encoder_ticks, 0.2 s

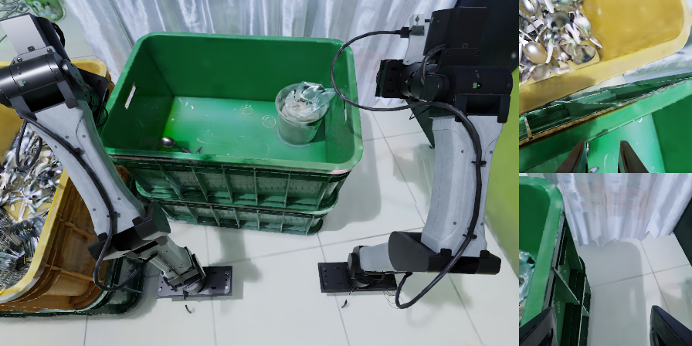R joints -4 81 117 -75 0 0, 330 -254 522, 78 -6 -62, -8 -100 0, 59. L joints 26 94 137 -94 0 -50, 298 373 506, 57 28 -77, 81 -32 49, 21. Camera -120 33 941, 48 0 -87, -3 -100 -2
2003,2969,3385,1197,2051,2050,59,2342,3117,3609,983,2047,1481,21

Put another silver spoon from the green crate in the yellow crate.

2003,2969,3385,1197,2051,2050,60,2159,3066,3479,1023,1916,1389,22
